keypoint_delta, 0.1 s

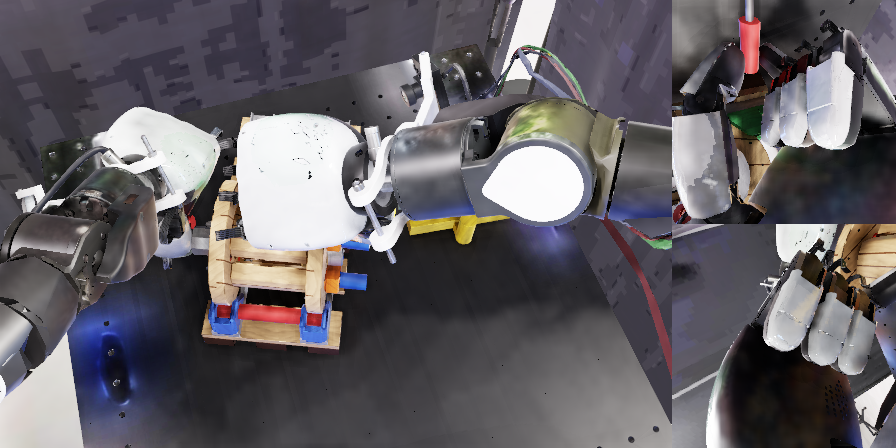R -14 567 322, 0 100 0, 100 0 -10, 11, tips 33 88 69, 33 51 73, 25 75 6, 39 75 -6, 52 74 -22. L -151 683 384, 23 97 -2, 8 0 100, 11, tips 23 -86 66, 22 -48 68, 23 -72 9, 39 -70 -3, 56 -67 -12. Camera 698, 0 87 49, 100 0 0

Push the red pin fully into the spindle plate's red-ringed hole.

R499501498511499498489499500t500500500i500500500l500500500 L494491498504499491507499512t500500500m500500500
